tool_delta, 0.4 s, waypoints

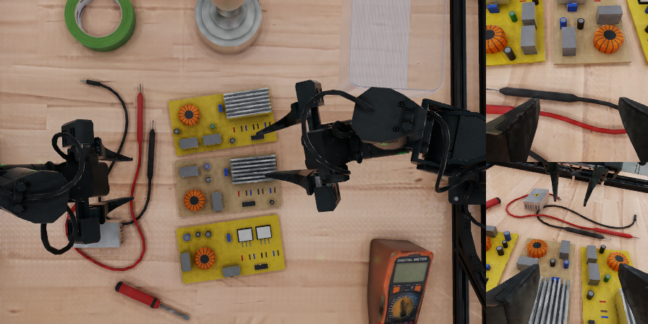R 59 570 29, -89 44 -13, -19 -9 98, 59. L -172 637 -9, 68 73 4, 6 0 -100, 59. Camera 704, 4 100 3, 100 -4 0

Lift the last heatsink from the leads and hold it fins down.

R570422478497533488504 L405590402495493505503
